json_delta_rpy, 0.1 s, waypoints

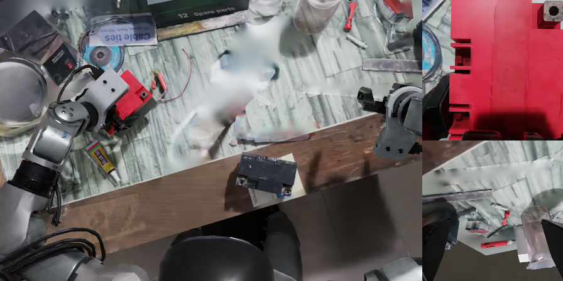R 337 -268 173, 37 -2 -93, 17 98 4, 81. L 326 222 110, 39 -35 -85, -69 -72 -2, 69. Camera 159 1 864, 13 6 -99, 4 -100 -5

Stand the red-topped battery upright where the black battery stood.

{"right": {"position": {"x": -0.4, "y": 0.4, "z": 0.4}, "rotation": {"roll": 0.1, "pitch": 0.0, "yaw": -0.6}, "grip": 1.00}, "left": {"position": {"x": -5.1, "y": 55.5, "z": -10.3}, "rotation": {"roll": 0.5, "pitch": 0.3, "yaw": 2.4}, "grip": 0.35}}
